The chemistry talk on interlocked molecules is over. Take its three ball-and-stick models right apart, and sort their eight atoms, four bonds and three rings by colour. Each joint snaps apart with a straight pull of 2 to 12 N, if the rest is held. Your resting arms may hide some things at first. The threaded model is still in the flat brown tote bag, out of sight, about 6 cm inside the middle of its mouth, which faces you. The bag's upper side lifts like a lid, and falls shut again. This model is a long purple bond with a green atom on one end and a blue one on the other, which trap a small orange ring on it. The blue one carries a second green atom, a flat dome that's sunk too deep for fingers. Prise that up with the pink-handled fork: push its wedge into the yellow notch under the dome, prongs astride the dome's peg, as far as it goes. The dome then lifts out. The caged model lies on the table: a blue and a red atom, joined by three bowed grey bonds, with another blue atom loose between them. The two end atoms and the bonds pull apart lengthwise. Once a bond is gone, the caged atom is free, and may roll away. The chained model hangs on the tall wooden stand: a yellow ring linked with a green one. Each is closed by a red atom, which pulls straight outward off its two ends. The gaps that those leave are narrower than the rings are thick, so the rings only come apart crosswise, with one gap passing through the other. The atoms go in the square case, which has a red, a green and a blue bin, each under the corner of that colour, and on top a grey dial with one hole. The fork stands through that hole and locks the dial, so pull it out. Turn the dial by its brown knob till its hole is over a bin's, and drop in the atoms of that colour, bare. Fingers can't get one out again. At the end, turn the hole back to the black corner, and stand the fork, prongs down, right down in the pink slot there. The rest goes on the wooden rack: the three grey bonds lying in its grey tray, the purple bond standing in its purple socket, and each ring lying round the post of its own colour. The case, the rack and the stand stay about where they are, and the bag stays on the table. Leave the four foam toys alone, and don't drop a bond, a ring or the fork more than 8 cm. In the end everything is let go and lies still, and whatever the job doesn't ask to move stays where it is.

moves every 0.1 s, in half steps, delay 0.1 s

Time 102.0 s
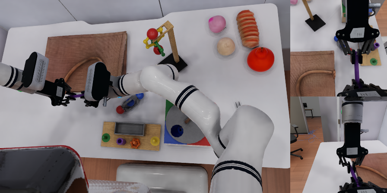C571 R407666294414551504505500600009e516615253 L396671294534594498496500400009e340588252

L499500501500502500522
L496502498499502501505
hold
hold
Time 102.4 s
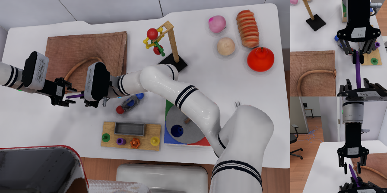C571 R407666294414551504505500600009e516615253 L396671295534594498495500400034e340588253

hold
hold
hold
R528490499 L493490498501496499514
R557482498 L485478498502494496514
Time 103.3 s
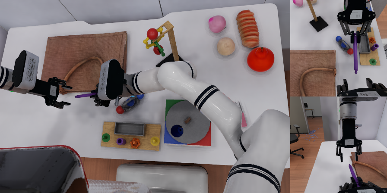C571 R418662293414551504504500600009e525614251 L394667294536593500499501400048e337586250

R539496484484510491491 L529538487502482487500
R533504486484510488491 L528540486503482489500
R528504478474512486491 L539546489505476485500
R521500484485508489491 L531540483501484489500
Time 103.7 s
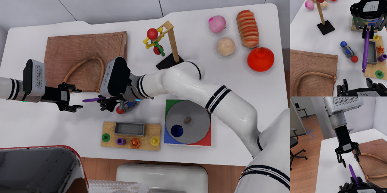C571 R425661287418557502515519597009e532610250 L402674292546588510516503401048e336594241

R522500486485508489491 L532538488503482489500
R527500476475512487491 L540544491505476485500
R521500484482508489491 L531540483502484487500
R519500483482510489491 L532538488502482487500
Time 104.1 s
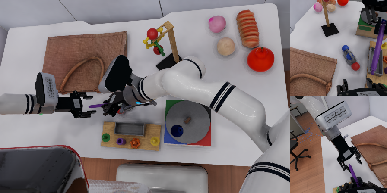C571 R429661283423564498524532592009e535606252 L409683289552584518529502404048e337603232

R523500477475514487491 L540544491505476485500
R519500483485508489491 L532538485501482489500
R518502484485510489491 L533536489502482487500
R520502477478516487491 L539546492505476485500
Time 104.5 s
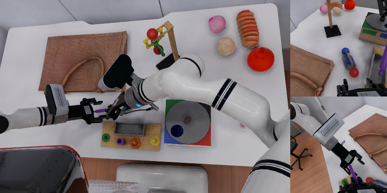C571 R433661279428569495534542584009e537602254 L416690287556578527541501409048e341611223

R515502484484510491491 L532540485501482489500
R512502487484512491491 L513514494502492496500
R514502480477522486491
R514504477477522483491
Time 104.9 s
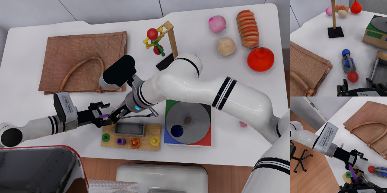C571 R436661275432573492547552572009e537600256 L421695286558574533550500413048e346616216

R512504481477524483491
R508504482478526485491
R505504482481526485491e487498509
R504506483483526483491
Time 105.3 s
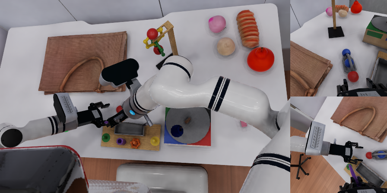C571 R438662270440579490566556550009e536597258 L421695286558574533550500413048e346616216

R498506483481526485491
R494506484481526485491
R494506484483528483491
R491506484485528484491
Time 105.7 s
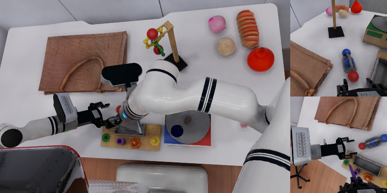C571 R438664267448585491581553526009e532596261 L421695286558574534550500413048e346616216

R490508485487528485491
R488508487487528485491
R488508487487528482491
R487508488487530482491
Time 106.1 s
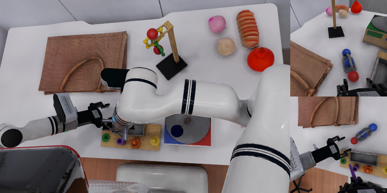C571 R437665264456589492590544500009e525596265 L421695286558574534550500413048e346616216

R485508489488530484491
R485508486487530482491
R485508486487530482491
R484508488487530482491
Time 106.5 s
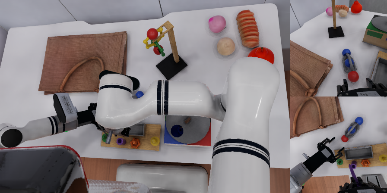C571 R435667262466594492592531474009e515595268 L421695286558574534550500413048e346616216

R484508488488530484491
R484508488487530482491e445508501
R485508486485530484491e445506498
R484510485485530484491
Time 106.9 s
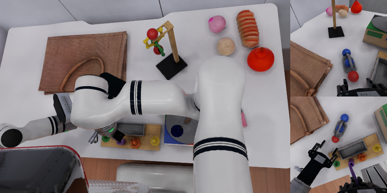C571 R433669261475596490587518454009e505595269 L421695286558574534550501413048e346616216

R484508485487530482491
R488510489491520490491
R492512491496508496491
R496514496497506497491
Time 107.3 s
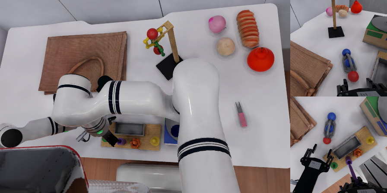C571 R430671259484598486577504436009e496595269 L421695286558574534550501413048e346616216

R496514496497504497491
R497514497497504497491e493488504
R497514497497506497491e494486505
R496506501
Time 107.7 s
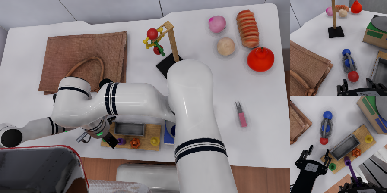C571 R430674257485598485575501434009e495595269 L421695286558574534550501413048e346616216

R497502503
hold
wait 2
R499506501
R499512501
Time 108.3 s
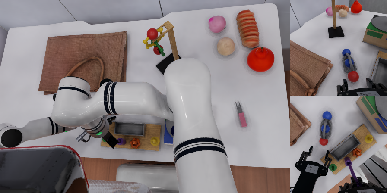C571 R430675258486598485574500432009e494594269 L421695286558574534550501413048e346616216

R499512501
R500512500
R500514500e497492503
R500514500e496490504
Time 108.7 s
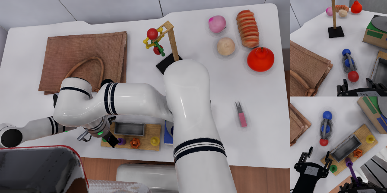C571 R430676258486598485574500432009e494595269 L421695286558574534550501413048e346616216

R498506504
R500506503
R501510501
R500514500
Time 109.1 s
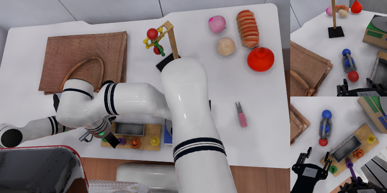C571 R430678258486598485574500432009e494594269 L421695286558574534550501413048e346616216

R499510499e494492503
R499508499e494490503
R500508503
R500512503
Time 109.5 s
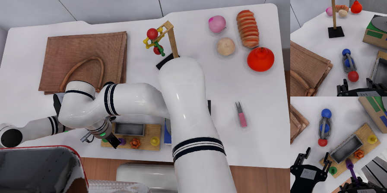C571 R430681258486598485574500432009e494593269 L421695286558574534550501413048e346616216

R500508500
R499508499
R500512500
R501514499e493494501
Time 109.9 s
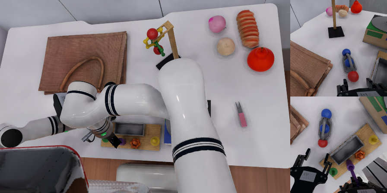C571 R430683258486598485574500432009e494593269 L421695286558574534550501413048e346616216

R501510499e493490504
R498506504
R500510503
R500512500
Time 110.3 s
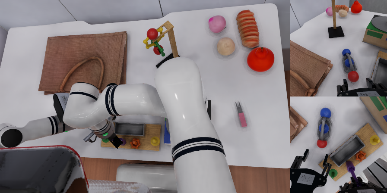C571 R430684258486598485574500432009e493593269 L421695286558574534550501413048e346616216

R499508499
R499504499499500499517
R500502500499500499517
R499500499500500500514
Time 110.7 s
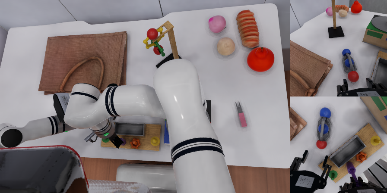C571 R430686258486598485573500432016e493593269 L421695286558574534550501413048e346616216

hold
hold
hold
hold
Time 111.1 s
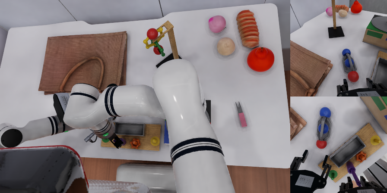C571 R430686258486598485574500432024e493593269 L421695286558574534550501413048e346616216

hold
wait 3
R500472500
R500442500
R508448512507486502524
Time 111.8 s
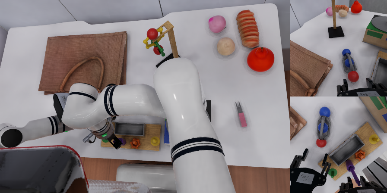C571 R429682257486598484573500432024e493592269 L421695286558574534550501413048e346616216

R514472519511474503524
R517494522514468504515 L510514505499500499493
R517506525514466504500 L519526510499500499493
R516510524512464505500 L529528512499498499495
